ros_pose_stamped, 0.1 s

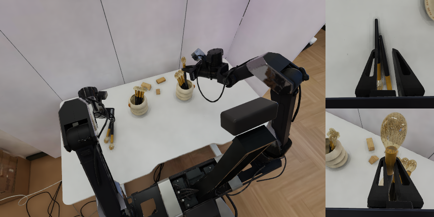R 486 -138 243, 80 47 -37, 51 -86 2, 13. L 462 295 93, 38 -19 -90, -40 -92 3, 25. Camera -44 193 802, 51 -21 -83, -37 -93 0
right_pose: {position: {x: 0.4856, y: -0.1379, z: 0.2434}, orientation: {x: -0.795, y: -0.224, z: -0.545, w: 0.143}}
right_gripper: {position: 0.0127}
left_pose: {position: {x: 0.4616, y: 0.2952, z: 0.0928}, orientation: {x: 0.955, y: -0.196, z: 0.213, w: 0.057}}
left_gripper: {position: 0.0246}

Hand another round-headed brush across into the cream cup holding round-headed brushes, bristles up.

right_pose: {position: {x: 0.4950, y: -0.1410, z: 0.2409}, orientation: {x: -0.791, y: -0.228, z: -0.552, w: 0.131}}
right_gripper: {position: 0.0000}
left_pose: {position: {x: 0.4654, y: 0.3026, z: 0.0888}, orientation: {x: 0.957, y: -0.190, z: 0.213, w: 0.047}}
left_gripper: {position: 0.0256}
